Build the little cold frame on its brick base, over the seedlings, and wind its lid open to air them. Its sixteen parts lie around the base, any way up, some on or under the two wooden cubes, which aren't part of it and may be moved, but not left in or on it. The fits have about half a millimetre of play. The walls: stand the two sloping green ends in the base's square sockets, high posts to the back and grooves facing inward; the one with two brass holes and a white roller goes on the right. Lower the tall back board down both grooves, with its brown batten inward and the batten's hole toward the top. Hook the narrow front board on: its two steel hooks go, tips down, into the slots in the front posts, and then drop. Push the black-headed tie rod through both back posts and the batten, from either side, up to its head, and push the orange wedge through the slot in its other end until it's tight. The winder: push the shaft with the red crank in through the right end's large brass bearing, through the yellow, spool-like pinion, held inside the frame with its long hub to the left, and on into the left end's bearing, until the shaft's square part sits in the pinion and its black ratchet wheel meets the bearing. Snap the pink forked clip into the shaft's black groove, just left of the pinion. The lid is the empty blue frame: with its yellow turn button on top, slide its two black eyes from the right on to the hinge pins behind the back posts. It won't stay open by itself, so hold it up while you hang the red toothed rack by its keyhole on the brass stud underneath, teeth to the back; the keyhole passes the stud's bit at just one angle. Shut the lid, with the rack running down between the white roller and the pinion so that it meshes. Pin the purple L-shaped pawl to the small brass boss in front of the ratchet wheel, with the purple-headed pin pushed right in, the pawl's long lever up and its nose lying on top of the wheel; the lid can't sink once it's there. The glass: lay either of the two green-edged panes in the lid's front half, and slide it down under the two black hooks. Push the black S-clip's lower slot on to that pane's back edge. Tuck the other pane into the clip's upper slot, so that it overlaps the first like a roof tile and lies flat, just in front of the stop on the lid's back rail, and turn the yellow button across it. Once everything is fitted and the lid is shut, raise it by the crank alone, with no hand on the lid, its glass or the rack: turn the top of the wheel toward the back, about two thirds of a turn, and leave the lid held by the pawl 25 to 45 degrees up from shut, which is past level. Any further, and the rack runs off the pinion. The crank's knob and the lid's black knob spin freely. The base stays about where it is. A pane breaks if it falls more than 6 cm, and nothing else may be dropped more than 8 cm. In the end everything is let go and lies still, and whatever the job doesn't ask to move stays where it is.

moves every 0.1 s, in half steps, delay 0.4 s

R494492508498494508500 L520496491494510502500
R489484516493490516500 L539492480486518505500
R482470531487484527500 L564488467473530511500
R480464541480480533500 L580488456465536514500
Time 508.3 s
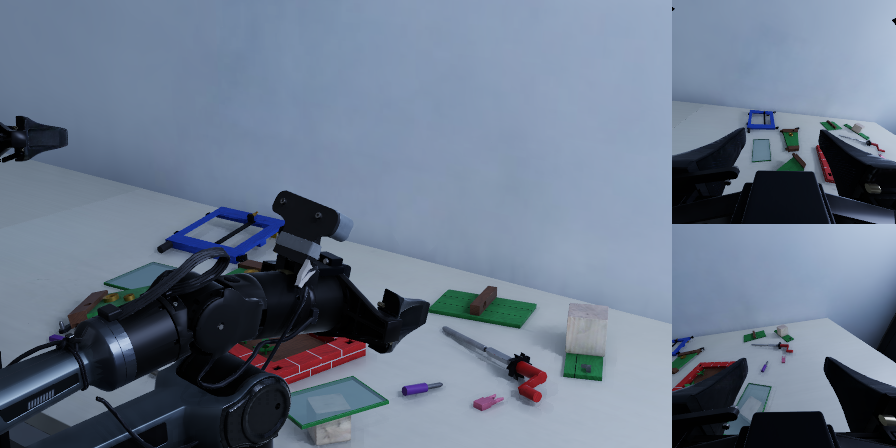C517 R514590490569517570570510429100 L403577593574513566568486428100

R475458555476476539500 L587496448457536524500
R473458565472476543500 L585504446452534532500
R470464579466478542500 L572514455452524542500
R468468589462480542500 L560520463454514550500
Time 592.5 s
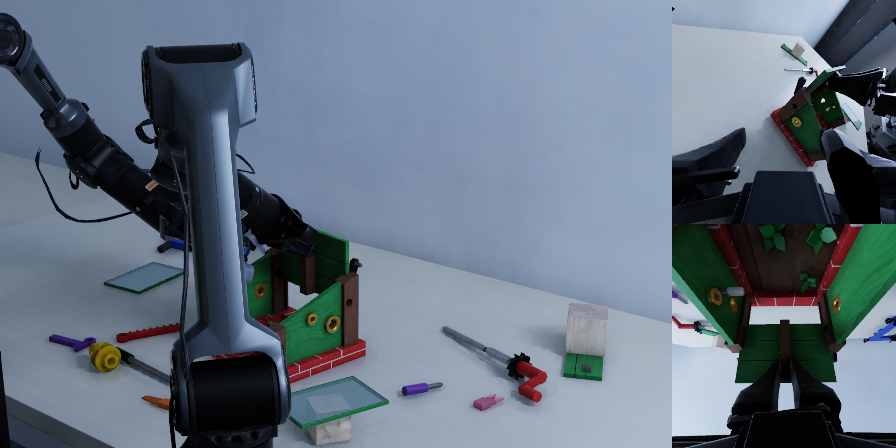C517 R488610575556566551433499575014 L461620599581549467493453412099

R498540500
R500526498
R500514498
R500506498
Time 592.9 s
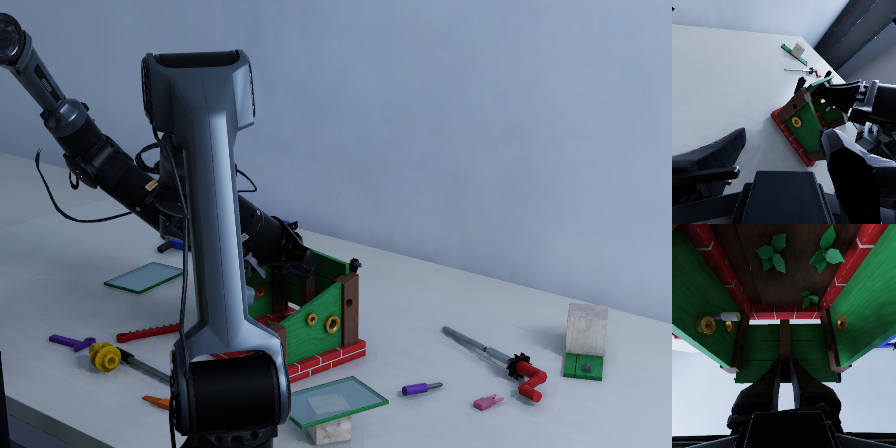C517 R489617575556566550433499575014 L461620599581549467493453412099

R498506498
R498506498
R498506498
R498504498
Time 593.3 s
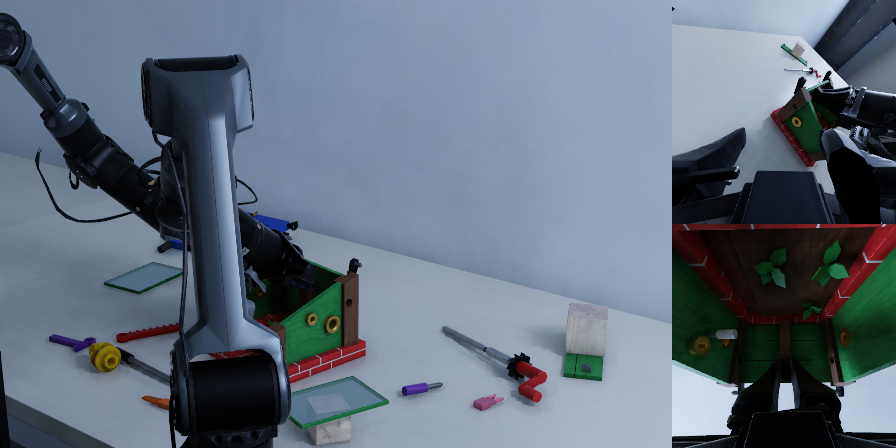C517 R489621575556566551433499575014 L461620599581549467493453412099

R500504498
R500504498
R500504498
R498504500498500502514
R498504500498500502512
R496500498498500500509
R498492498
R492480492
R487470485
R483448475504502498500
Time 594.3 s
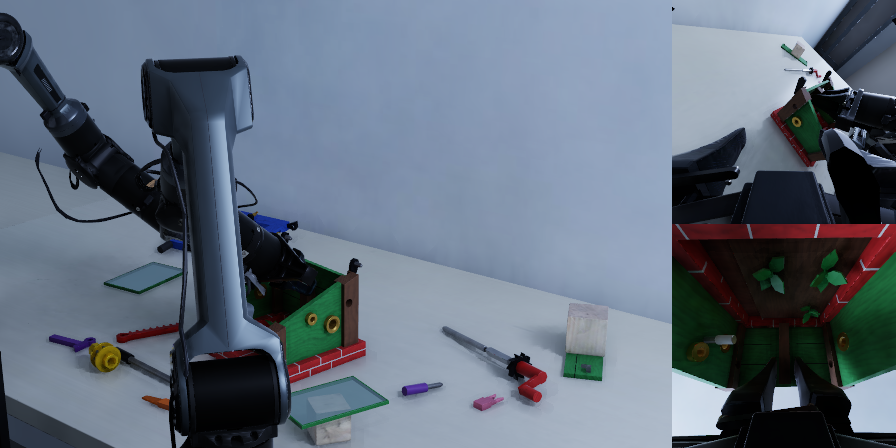C517 R488622575555567550433499574025 L461620599581549467493453412099

R483424471508504498500
R506402468516516509500
R528390467521526519500
R562394467528544537540
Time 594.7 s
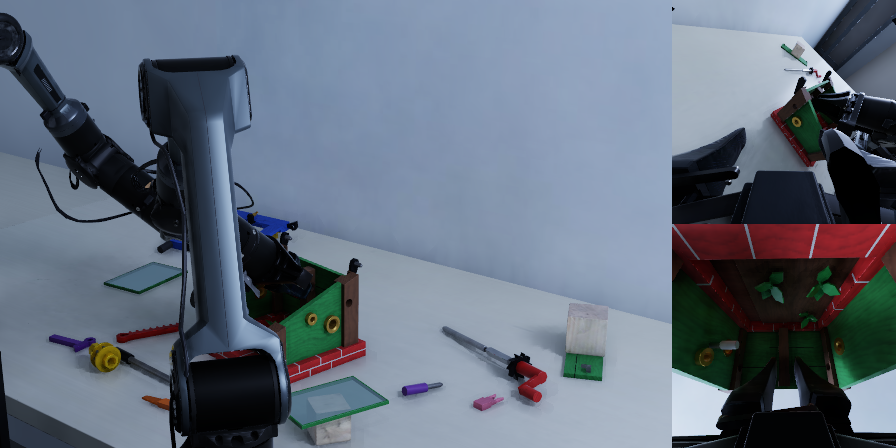C517 R486622573554568550433499574025 L461620599581549467493453412099

R590402466530558549540
R606428469529570561540
R607446475531576572525
R603466485532576576513
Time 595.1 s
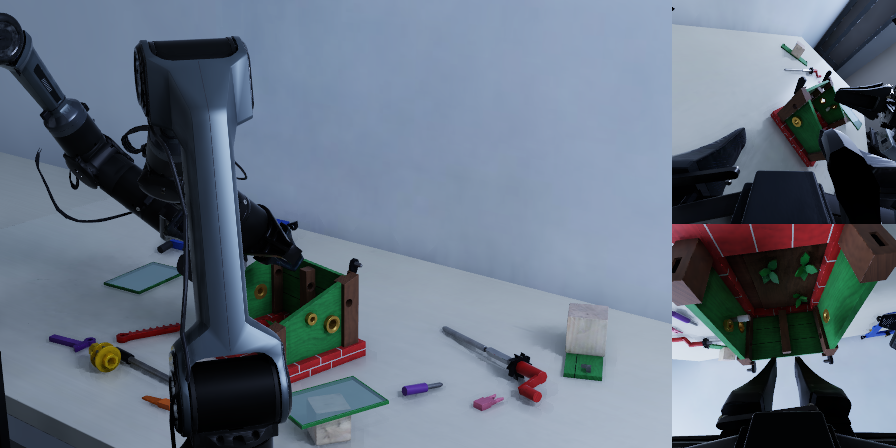C517 R485609569552568552440486579032 L461620599581549467493453412099

R598478493534576576500
R596484503538574576500
R598486511541574574500
R605494519543572572500
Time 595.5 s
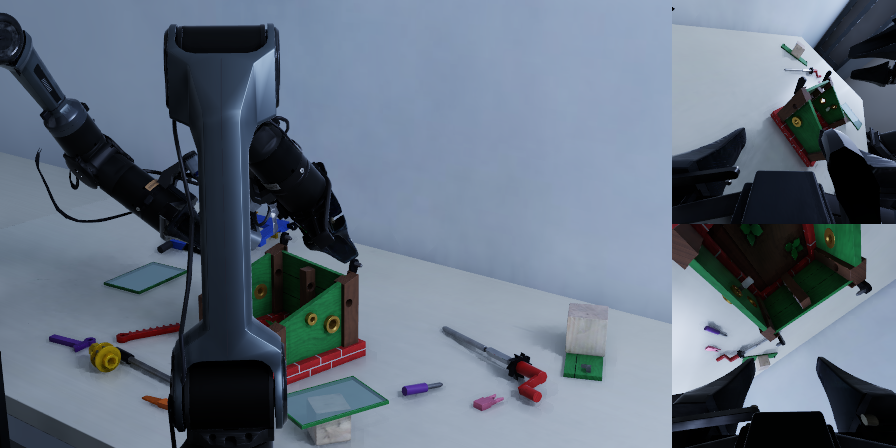C517 R503600564547578541485461591082 L461620599581549467493453412099

R613496523545574570500
R629496524549574568500
R641496523551574565500
R651500517551572557500
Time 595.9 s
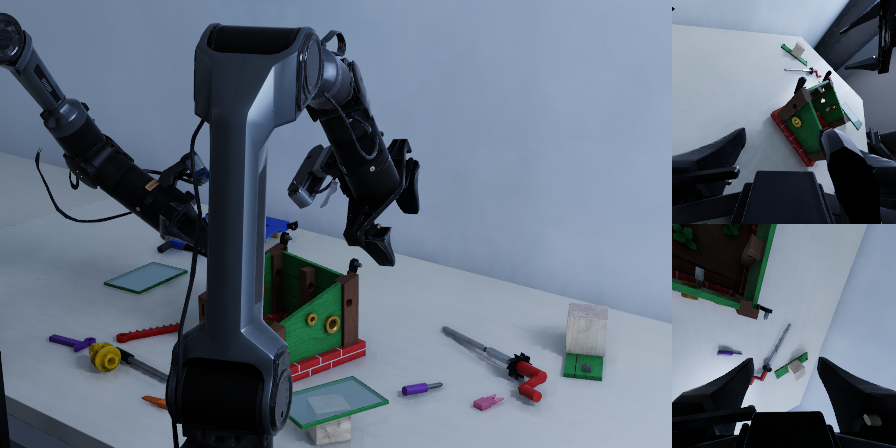C517 R521600563530587539545451575084 L461620599581549467493453412099

R658504510552570553500
R654522501546564544500
R650534495540558540500
R626548494531546531500
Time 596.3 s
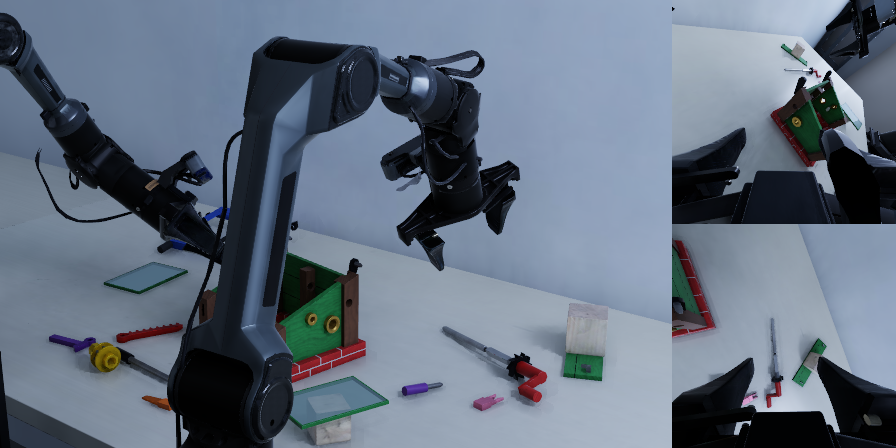C517 R544603564516585550587464533084 L461620599581549467493453412099

R604554493523536527500
R570542497515522517500
R544526502510512508500
R524502507506504502500
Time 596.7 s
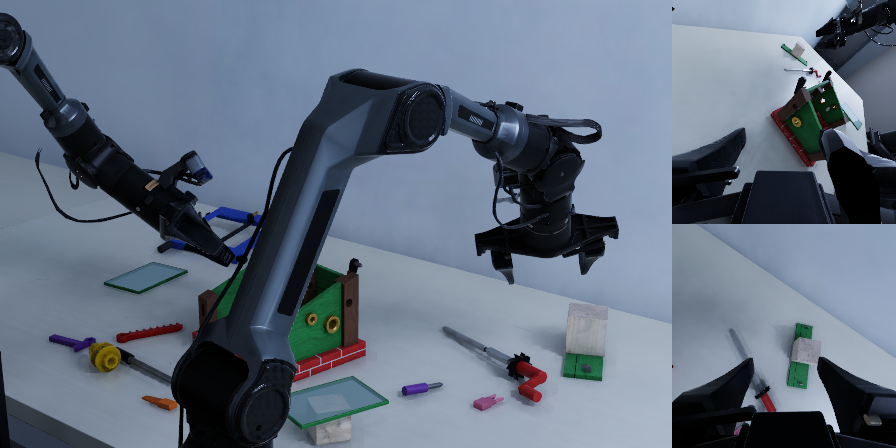C517 R566610563515578560599485494084 L461620599581549467493453412099

R516484509506500496500
R512474511506500494500
R510474508506500494500
R510474508506500494500
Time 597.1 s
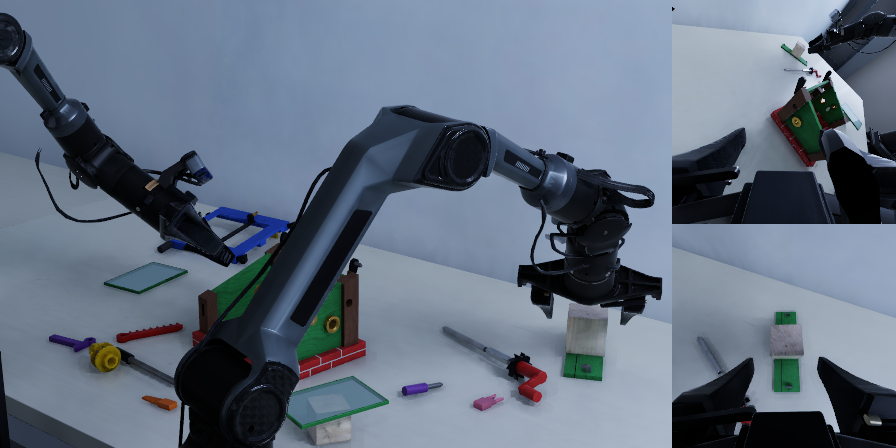C517 R579624559515577563597502475084 L461620599581549467493453412099

R508474508506498496500
R506476506504498496500
R506480504
R502488502
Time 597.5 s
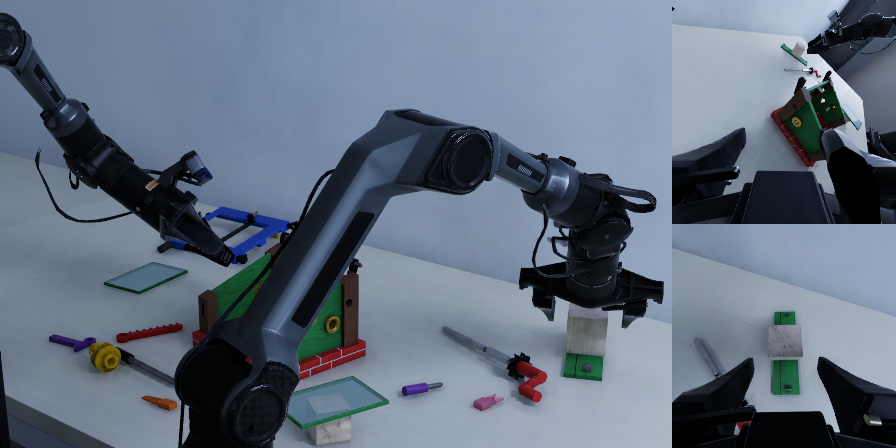C517 R579624560515576563597502475084 L461620599581549467493453412099

R500492500
R498494498
R498496498
hold
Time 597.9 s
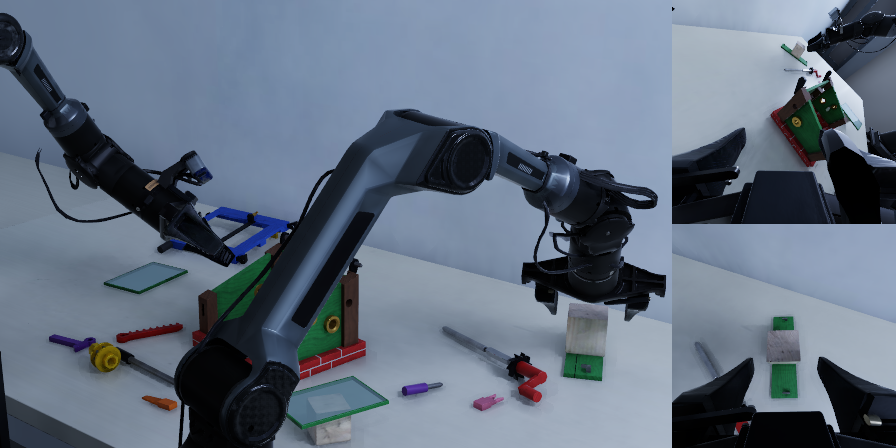C517 R580622561516575564597501475084 L461620599581549467493453412099

hold
hold
hold
R498506508
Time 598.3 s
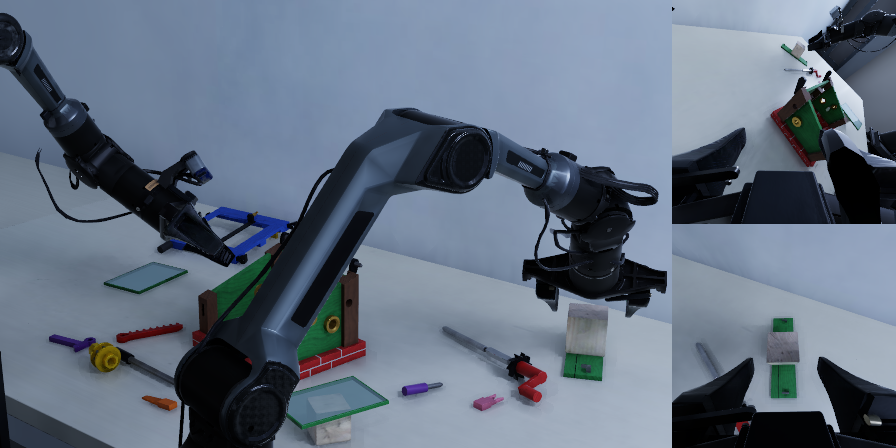C517 R580621561516574565597501475084 L461620599581549467493453412099

R497514516
R499524526
R500538532
R498544532
R501544528
R503534520
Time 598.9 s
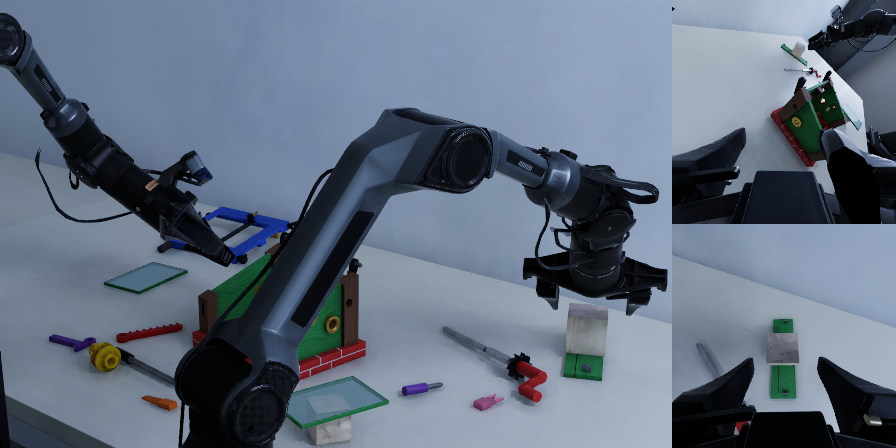C517 R581621562516574565597500475084 L461620599581549467493453412099

R505526516
R506520510
R504516506
R502516504
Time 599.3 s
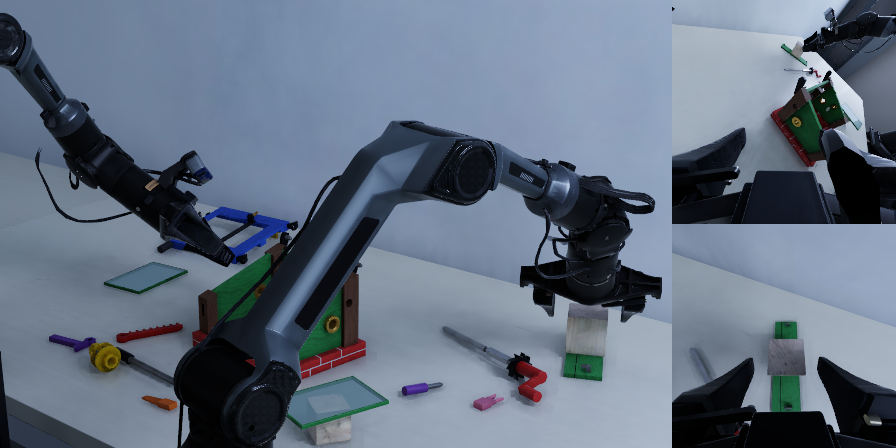C517 R580625565515574565597501477084 L461620599581549467493453412099

R502516504
R502516504
R502516504
R500512504
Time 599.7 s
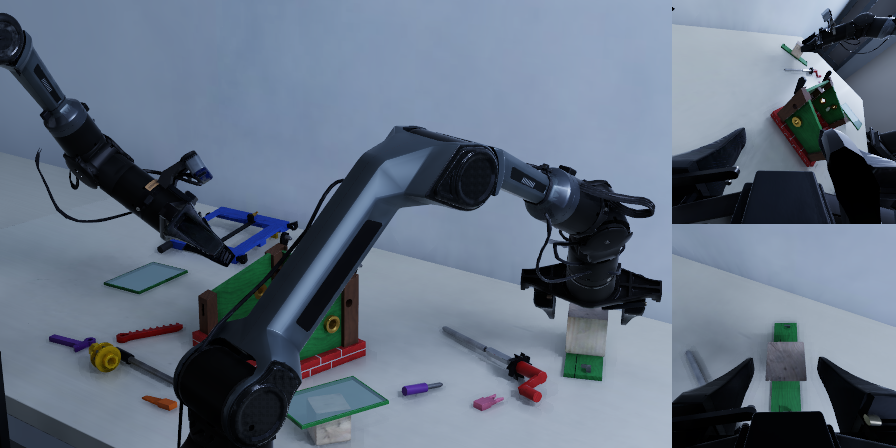C517 R581626567515574565597501476084 L461620599581549467493453412099

R500508502
hold
hold
hold
R500500500500500500460
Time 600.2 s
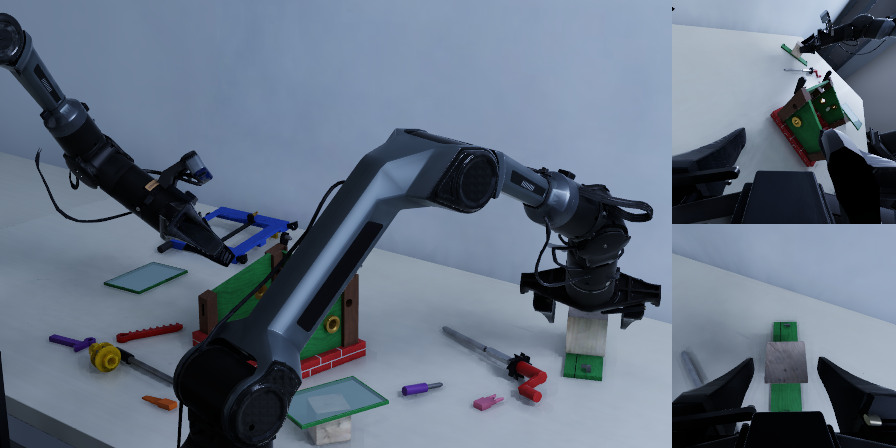C517 R581628567516574565597501475084 L461620599581549467493453412099

R500500500500500500460
R500500500500500500460
R500500500500500500460
R500500500500500500460
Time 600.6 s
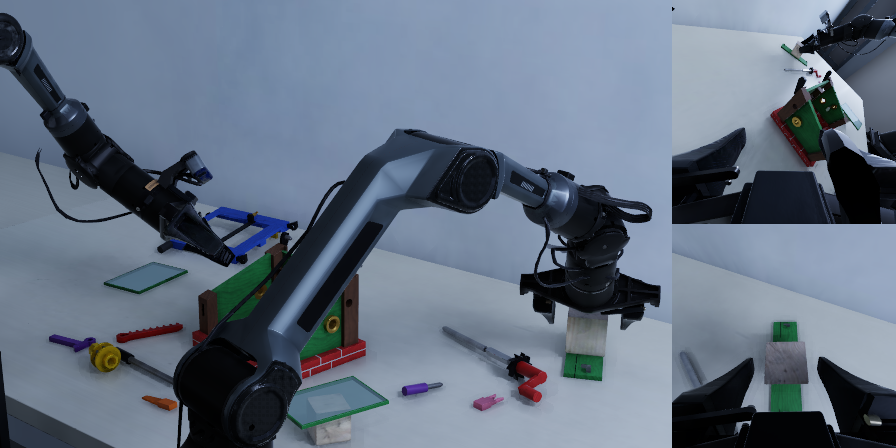C517 R581628567516574565597501475077 L461620599581549467493453412099

R500500500500500500460
R500492498500500500460
R500484498
R502468496
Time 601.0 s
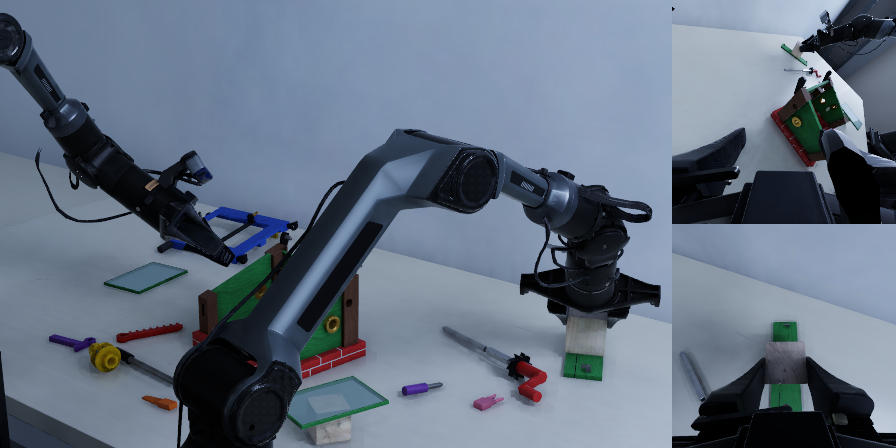C517 R581628567516574565597501475049 L461620599581549467493453412099

R502452494
R517442479502504500490
R534436466502508500490
R563452435502516498490
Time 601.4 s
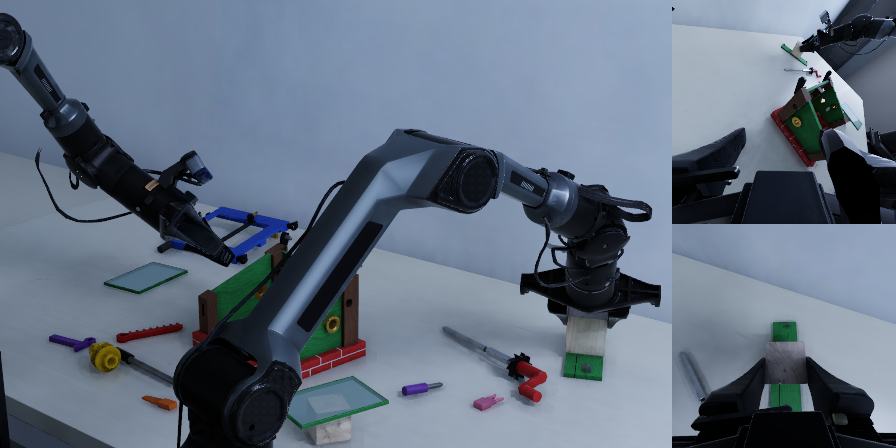C517 R581628567516575565597501475049 L461620599581549467493453412099

R586470410502522498490
R599490389502526498490
R602500379500528498490
R587510392500524498490
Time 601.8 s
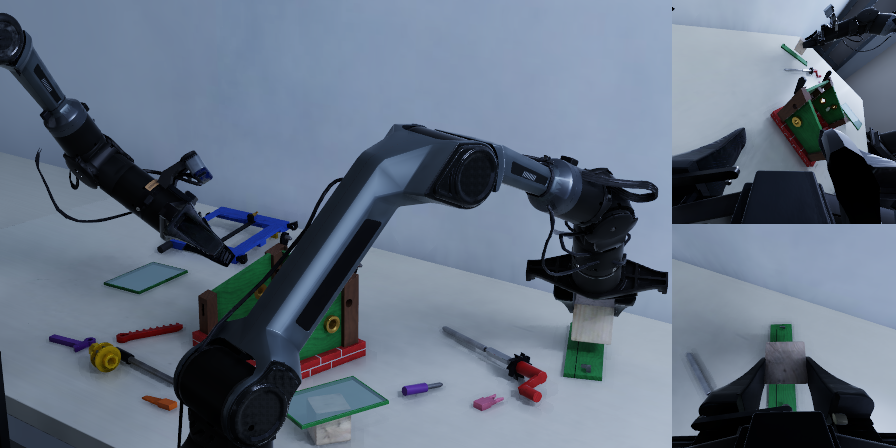C517 R584623565518575564596501473049 L461620599581549467493453412099

R570522409502520498490
R547532440502512498490
R528534467502508500490
R511530486
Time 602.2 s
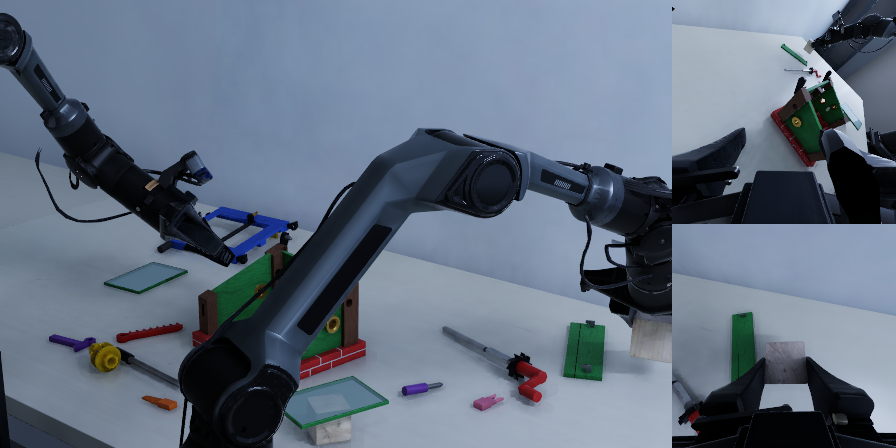C517 R598622550526575561592500460049 L461620599581549467493453412099

R502526496
R500516498
R500510498
hold
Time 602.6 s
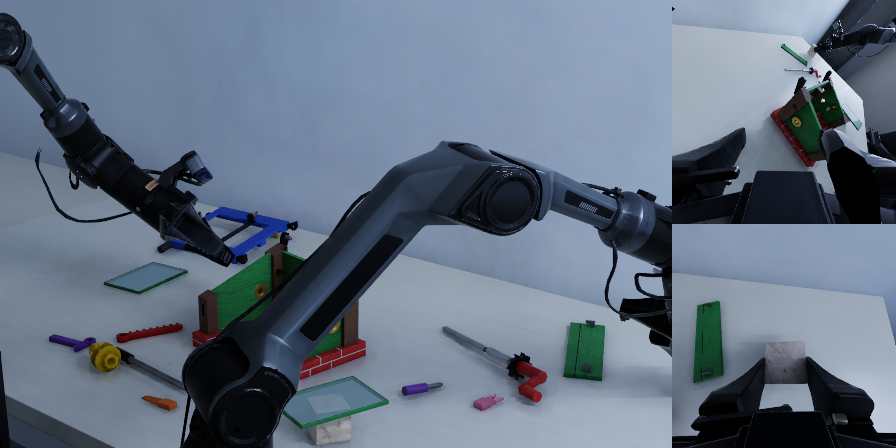C517 R608627537533575558587500451049 L461620599581549467493453412099

hold
hold
R498502498
hold
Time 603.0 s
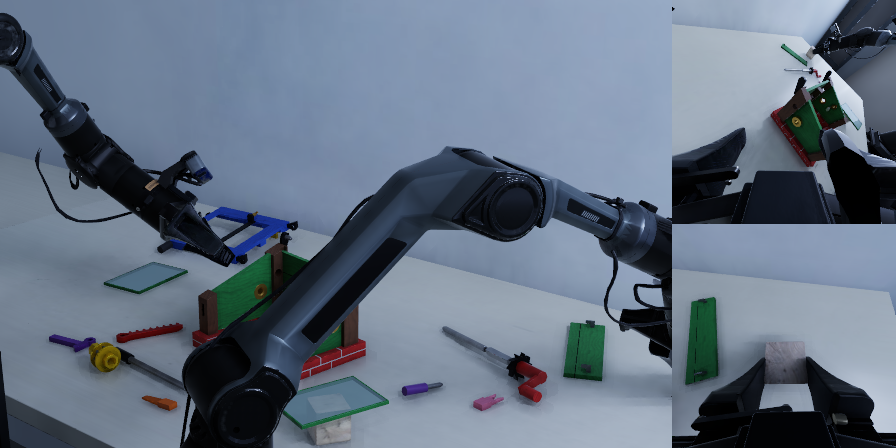C517 R608630537533575558587500451049 L461620599581549467493453412099

R496502498
R498502498
hold
hold
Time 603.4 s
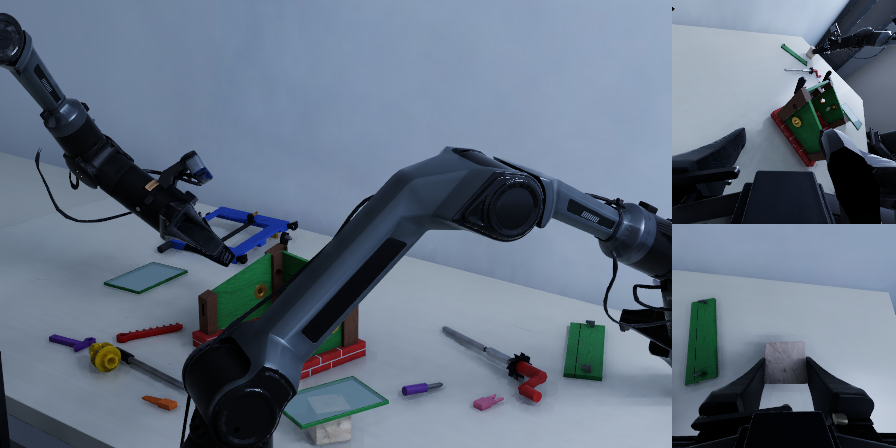C517 R608630537533574558587500451049 L461620599581549467493453412099

hold
hold
hold
R498502500500498500514
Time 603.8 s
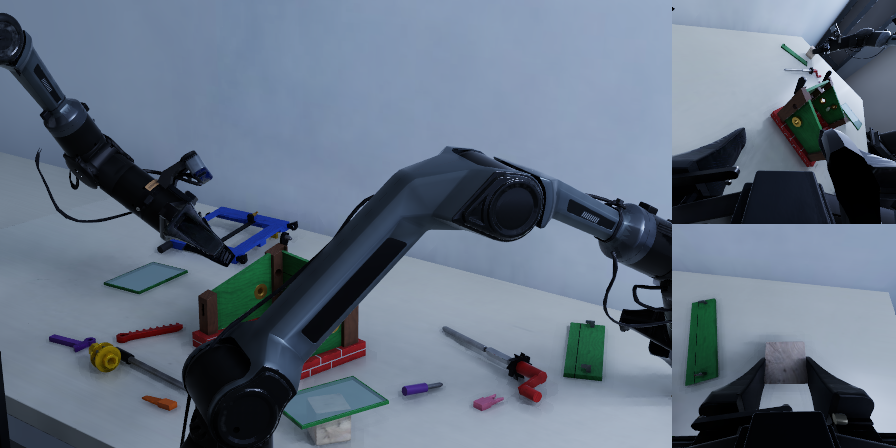C517 R608630537533574559587500451049 L461620599581549467493453412099

R498502500500498500512
R498500498500500500510
R500494498
R498484492
R497474486
R491456480504504500500
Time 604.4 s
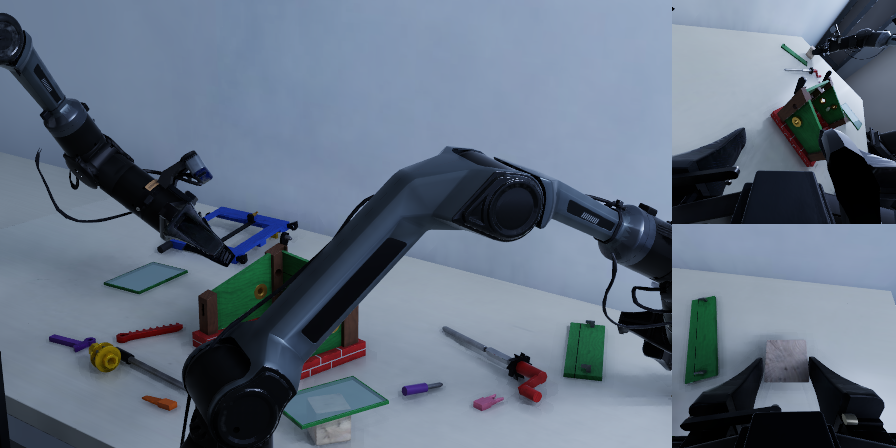C517 R607630537532574558587500451060 L461620599581549467493453412099

R489442475506508500500
R481434483513520513500
R476434491519532523500
R468440508530550539522
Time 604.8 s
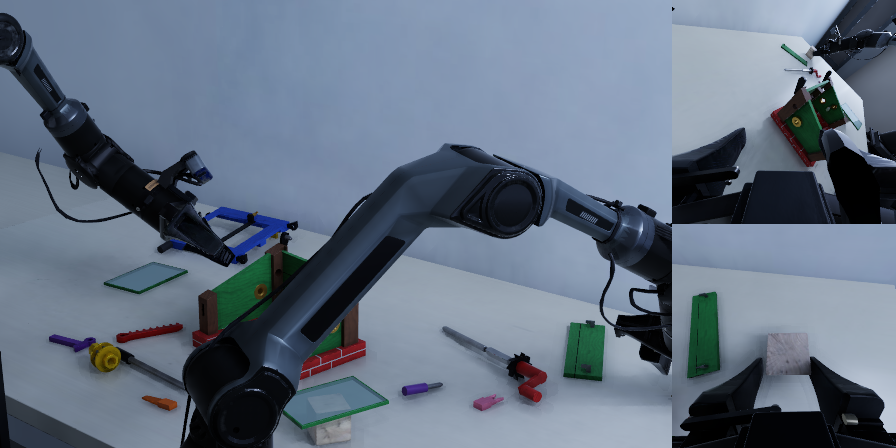C517 R606631535532575558587501451060 L461620599581549467493453412099

R463446522538562550522
R461456530541570560511
R460460534543574564500
R460468534543576566500
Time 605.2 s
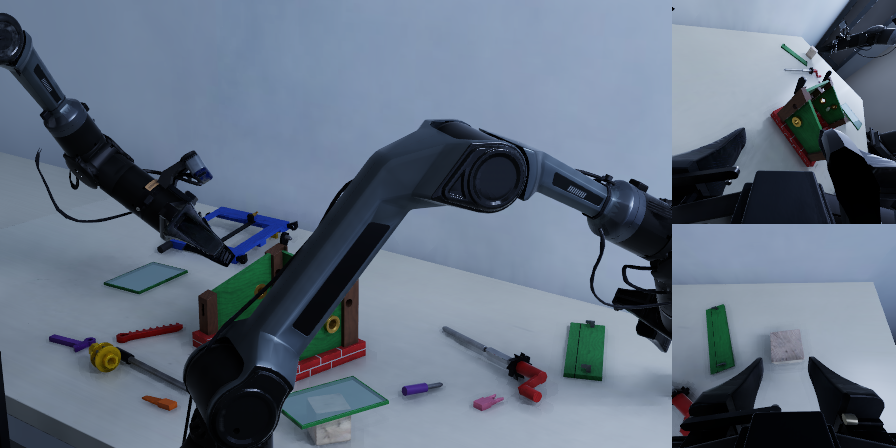C517 R603622531534574558580510441065 L461620599581549467493453412099

R460474532543578568500
R465480530541578568500
R469486529539578568500
R471492527537576570500
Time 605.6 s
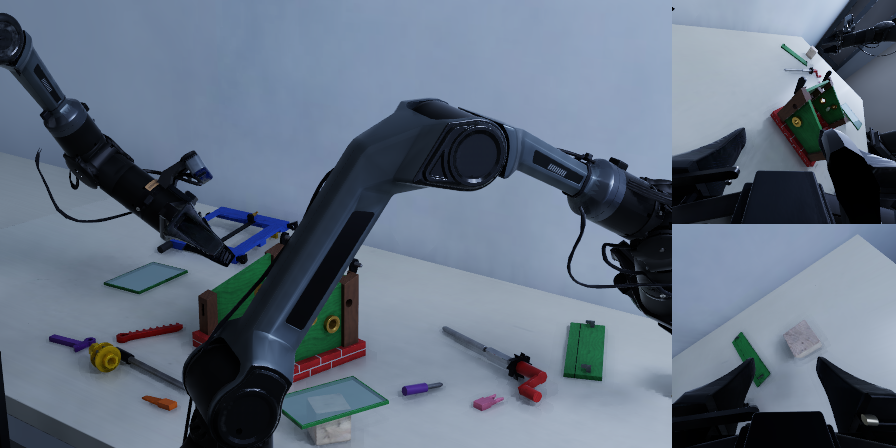C517 R598618533533573559550540423081 L461620599581549467493453412099

R469498527537576570500
R469506527535576572500
R469510527533576574500
R471518525529576573500
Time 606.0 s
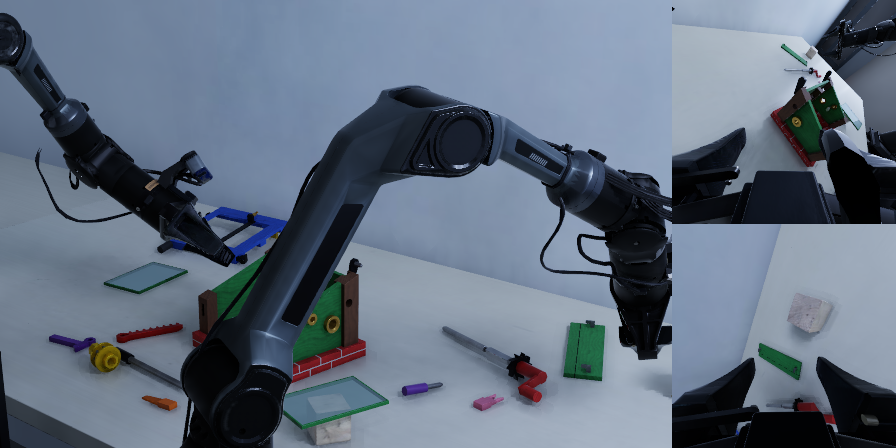C517 R590617537530574561486566426081 L461620599581549467493453412099

R471524523526576575500
R469536523524576575500
R469546523522576577500
R471552519517570571500
